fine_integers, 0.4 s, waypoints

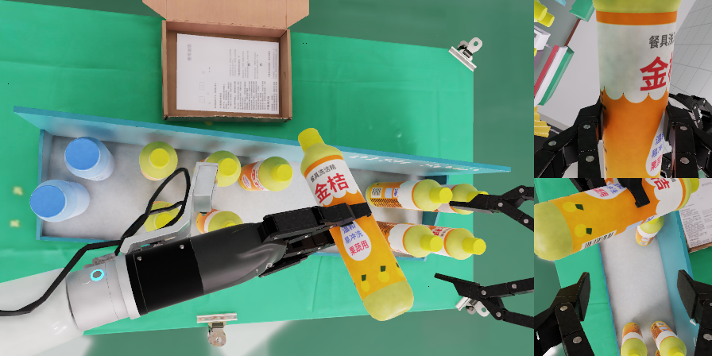R 405 -130 475, 13 47 -87, 96 -28 -1, 71. L 425 -51 412, 22 -98 0, 48 10 87, 45. Camera 464 180 889, 2 -26 -96, -3 -96 26
40470,-12984,47537,-22187,-16613,-5654,7137,42544,-5124,41164,14726,5661,-2338,4458

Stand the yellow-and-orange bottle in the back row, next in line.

40088,-12372,47537,-23312,-17580,-3876,7238,42544,-5124,41364,12977,9566,-6494,3237
